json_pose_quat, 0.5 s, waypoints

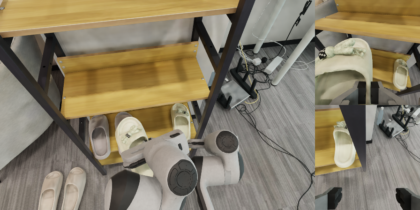R 310 -285 480, 34 -11 -93, -22 -98 4, 77. L 278 -14 692, 65 18 -74, 26 -97 -1, 6. Camera -1 7 1328, 55 -10 -83, -17 -98 0
{"right": {"position": [0.310, -0.285, 0.480], "rotation": [0.039, 0.978, -0.104, 0.179], "gripper": 0.077}, "left": {"position": [0.278, -0.014, 0.692], "rotation": [0.052, -0.925, -0.119, -0.358], "gripper": 0.006}}

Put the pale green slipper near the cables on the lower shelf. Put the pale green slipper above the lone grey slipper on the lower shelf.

{"right": {"position": [0.249, -0.380, 0.509], "rotation": [0.007, 0.987, -0.090, 0.133], "gripper": 0.078}, "left": {"position": [0.338, -0.076, 0.574], "rotation": [0.023, -0.932, -0.058, -0.358], "gripper": 0.000}}
